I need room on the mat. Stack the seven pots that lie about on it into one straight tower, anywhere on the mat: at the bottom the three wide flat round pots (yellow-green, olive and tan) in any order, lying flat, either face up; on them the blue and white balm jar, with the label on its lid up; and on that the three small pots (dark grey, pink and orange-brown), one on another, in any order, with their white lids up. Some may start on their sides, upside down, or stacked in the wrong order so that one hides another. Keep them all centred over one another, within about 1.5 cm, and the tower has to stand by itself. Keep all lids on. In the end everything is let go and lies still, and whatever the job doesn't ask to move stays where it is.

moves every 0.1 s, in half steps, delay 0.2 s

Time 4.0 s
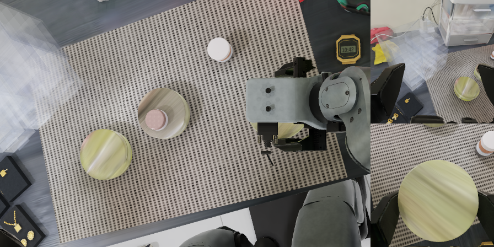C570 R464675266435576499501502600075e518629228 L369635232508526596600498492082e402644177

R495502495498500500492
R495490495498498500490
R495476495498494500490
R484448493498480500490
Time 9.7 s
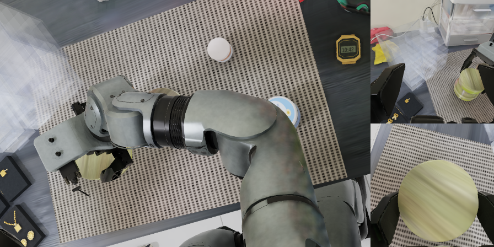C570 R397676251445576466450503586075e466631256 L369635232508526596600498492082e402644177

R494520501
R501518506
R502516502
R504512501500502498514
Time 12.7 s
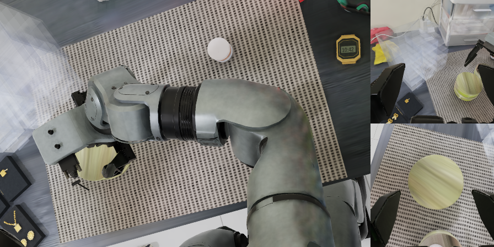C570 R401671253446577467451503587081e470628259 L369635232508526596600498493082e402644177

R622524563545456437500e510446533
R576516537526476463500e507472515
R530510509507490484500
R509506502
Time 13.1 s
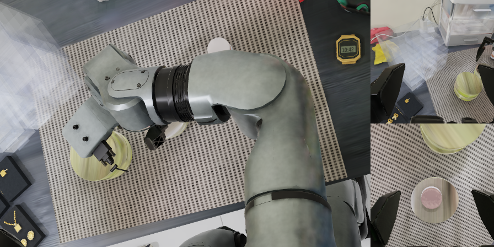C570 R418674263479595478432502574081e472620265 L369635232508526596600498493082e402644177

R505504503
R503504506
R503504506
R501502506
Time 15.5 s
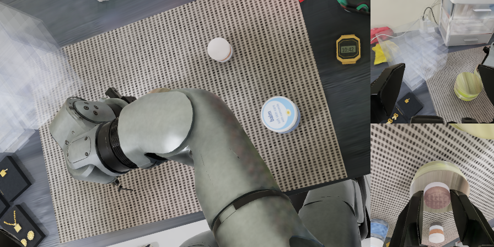C570 R420682264514599510430502572028e454619257 L369635232508526596600498493082e402644177

R499474496492506514490
R494470491488510525490
R492470487485512531490
R485468483484512535490
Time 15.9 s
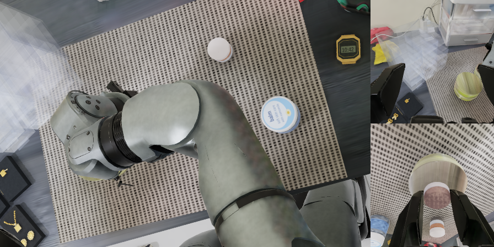C570 R422679266511599509433500574028e457618259 L369635232508526596600498493082e402644177

R485476484488506525490
R488484488494502513490
R490492490497498507490
R492494491
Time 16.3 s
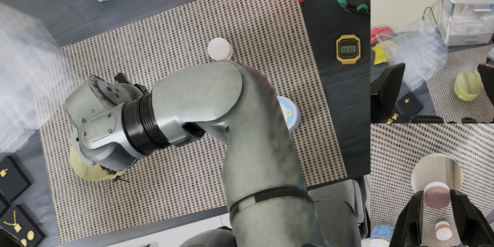C570 R422676265497600503439496580028e464619263 L369635232508526596600498493082e402644177

R493496493
R493496495
R495498495
R497498496
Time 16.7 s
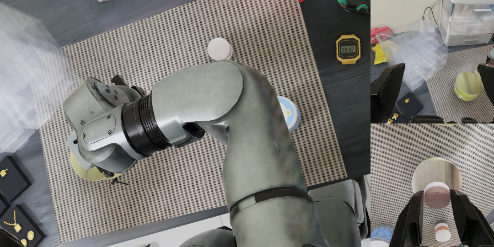C570 R421675264495600502439495579028e464619263 L369635232508526596600498493082e402644177

hold
hold
hold
hold
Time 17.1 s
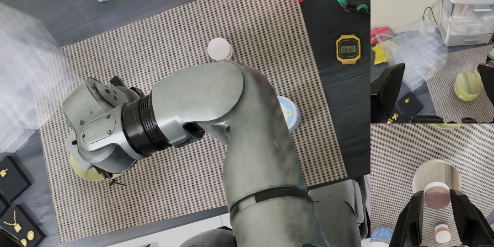C570 R420675264495600501439496579028e465619263 L369635232508526596600498493082e402644177

R504500491494506513490
R507500480490512524490
R507498472488516535490
R501492471489516539490
R499490474489516539490
R497488474489516541490
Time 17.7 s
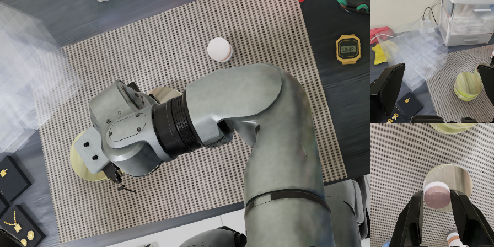C570 R423676260481598495447494584028e472624262 L369635232508526596600498493082e402644177

R498490476489516541490
R498490476491514540490
R496492476491514540490
R498492476491514540490
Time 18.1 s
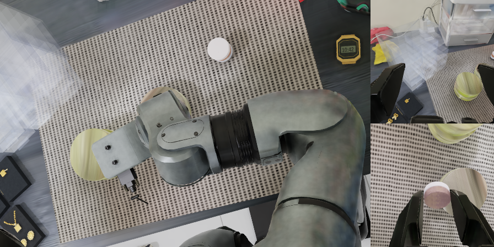C570 R425676255460591490460492591028e485633256 L369635232508526596600498493082e402644177

R498494476490514543490
R497494474490514543490
R497496472490514543490
R495496472490512543490
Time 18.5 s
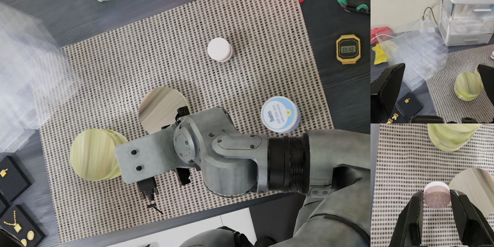C570 R426677251440579490473491596028e496639246 L369635232508526596600498493082e402644177

R497500474487512541490
R502510475487514539490
R502514475485516539490
R500518478485516539490
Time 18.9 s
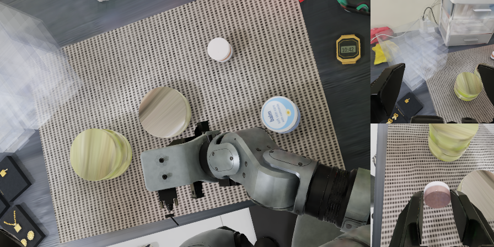C570 R427677248422562493485493599028e504640234 L369635232508526596600498493082e402644177

R499522482483516538490
R497522484483514538490
R499520486488508525490
R501520486492504512490
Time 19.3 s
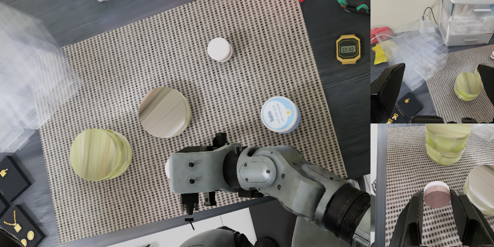C570 R427680246409542498497498600028e506641226 L369635232508526596600498493082e402644177

R501516484494500503490
R499514482494498501490
R499512482
R498512480
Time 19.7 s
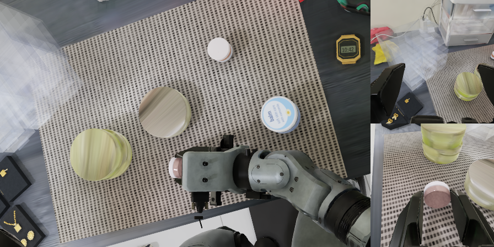C570 R427683247406535501501500600028e504642225 L369635232508526596600498493082e402644177

R498508480494498501525
R496506480494498501525
R496504478494496501516
R498506478
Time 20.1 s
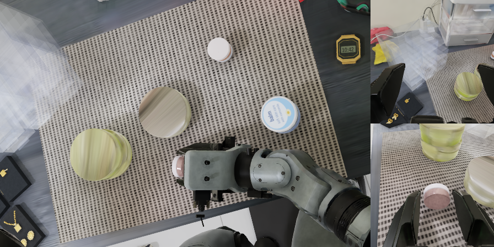C570 R427684247406535501501500600042e503643225 L369635232508526596600498493082e402644177

R498504478
R499504484
R498502490
R505490495499500496500
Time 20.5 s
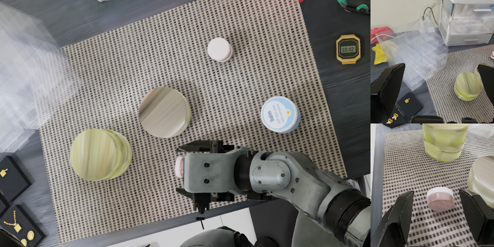C570 R427684246406535500500501600051e504643225 L369635232508526596600498493082e402644177

R509478496499500492500
R516460497501500482500
R521452502501500471500
R527450505502502465500
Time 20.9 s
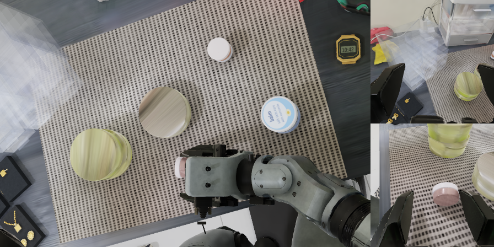C570 R429683244408539498500503600051e506641224 L369635232508526596600498493082e402644177

R527450505502502465500
R519466503502502477500
R509482502502500489500
R501492506
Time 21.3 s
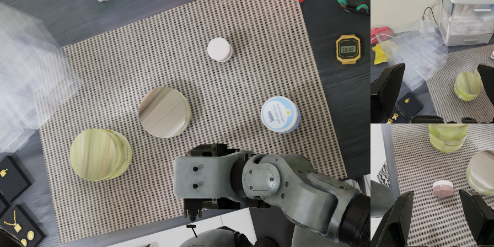C570 R434677244418557498500503600051e512637225 L369635232508526596600498493082e402644177

R501494506
R499492506
R499492506
R499494504
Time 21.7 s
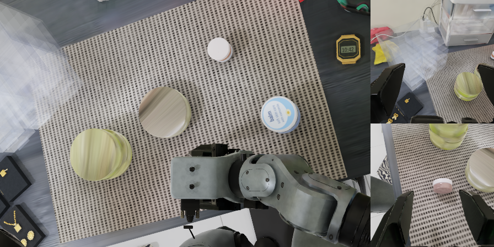C570 R434676244420560498500503600051e512637226 L369635232508526596600498493082e402644177

R500496502
hold
hold
hold
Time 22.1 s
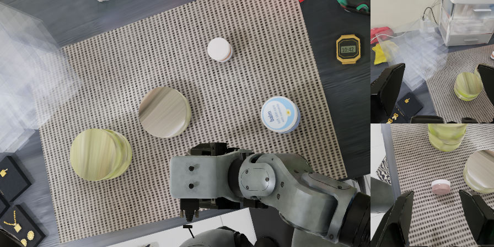C570 R434675244420559499500503600051e512636226 L369635232508526596600498493082e402644177

hold
R496500513500506498531
R492500524500510498531
R490500532497512496518
R493500526498510498500
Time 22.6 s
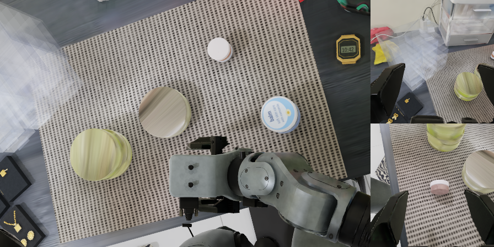C570 R434675246420560500502502600071e512637226 L369635232508526596600498493082e402644177

R495504525497510496500
R493506528499512496500
R492508534499514494500
R497512529499512494500
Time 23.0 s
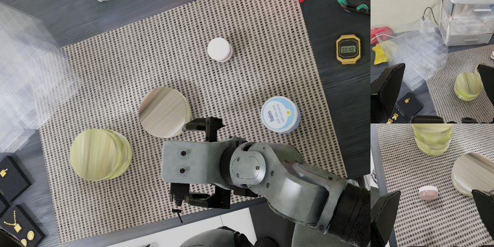C570 R432674250420560504507502600081e509639228 L369635232508526596600498493082e402644177

R499514527497510494500
R498512525497510494500
R497512525497510494500
R498512523499510496500
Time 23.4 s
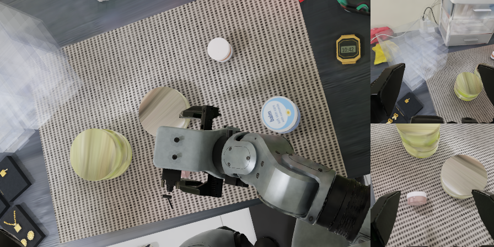C570 R430674255421561508512502599081e506640230 L369635232508526596600498493082e402644177

R498510523499510496500
R499510518499508496500
R499508518499506496500
R499510516497506496500
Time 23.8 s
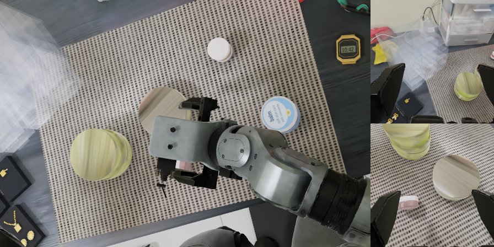C570 R429675258423562512517502599081e504641231 L369635232508526596600498493082e402644177

R497510517497506496500
R499510514497506496500
R501510514499506496500
R500508512500506498500
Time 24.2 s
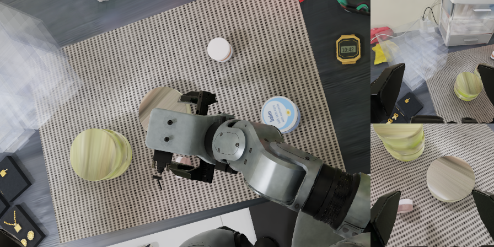C570 R428676260424563513519503598081e503642232 L369635232508526596600498493082e402644177

R500508512
R498506513500506498500
R498506513
R498506513
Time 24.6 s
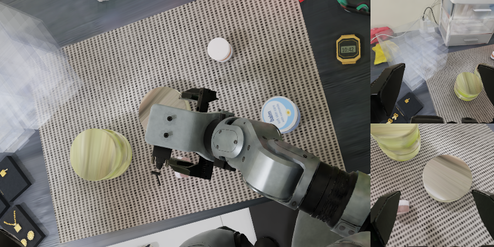C570 R428676261424564515522503598081e502642232 L369635232508526596600498493082e402644177

R500508512
R498506511500504498500
R498506511
R498506513500506498500
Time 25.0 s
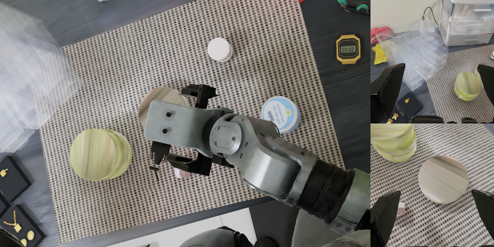C570 R428677263425564516523502597081e501643233 L369635232508526596600498493082e402644177

R498508513500506498500
R498508513
R500506510
R501506508
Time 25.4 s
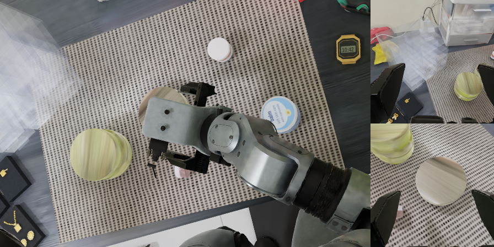C570 R427677264425564518525503597081e500643233 L369635232508526596600498493082e402644177

R501504506
R501504504
R501504504
R499504504
R501504504
hold
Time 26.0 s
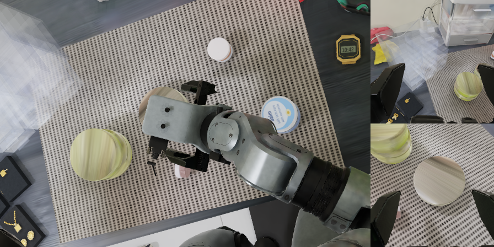C570 R428677265426565518526503597081e500643233 L369635232508526596600498493082e402644177

hold
hold
R495510505
R491518508
R489526508
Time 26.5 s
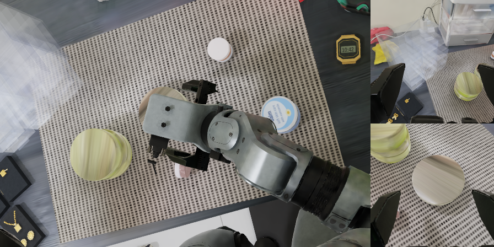C570 R428678265426565518526503597081e499643233 L369635232508526596600498493082e402644177

R487528505
R484526503
R480524504
R478522504
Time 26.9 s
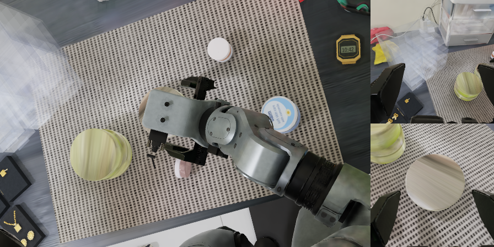C570 R425682267426564519527503596081e497644234 L369635232508526596600498493082e402644177

R476522504
R480518502
R482514501
R484510501
